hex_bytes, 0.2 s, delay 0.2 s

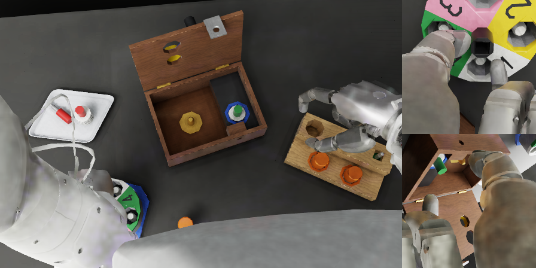R 189 765 231, -49 87 -6, 11 0 -99, 48, tips -52 -69 199, -49 -124 198, -22 -77 97, -3 -81 92, 17 -86 82. L -168 809 96, -8 98 -21, -52 14 84, 29, tips -44 82 195, -42 119 195, -17 81 98, 1 83 91, 21 85 83. Camera 899, 0 96 27, 100 0 0

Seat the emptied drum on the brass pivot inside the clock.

8008008008008008007AA8008008008008008008008008008008008008008008007EC805850800800800AB7800800800800800800800800800800800800800800800
